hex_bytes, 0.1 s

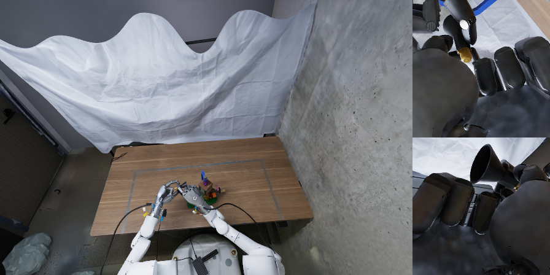R -194 1034 533, -55 23 81, 10 97 -21, 17, tips -66 -152 218, -66 -178 219, -31 -144 124, -10 -148 121, 4 -149 111. L -191 1032 532, 94 -2 34, -33 20 92, 29, tips -51 141 226, -49 180 226, -23 143 133, -4 147 129, 11 154 118. Camera 1311, -2 75 67, 100 3 0

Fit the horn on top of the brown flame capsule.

800800800800800800FFF8008008008008008008008008008008008008008008008028007E8800800800AC6800800800800800800800800800800800800800800800
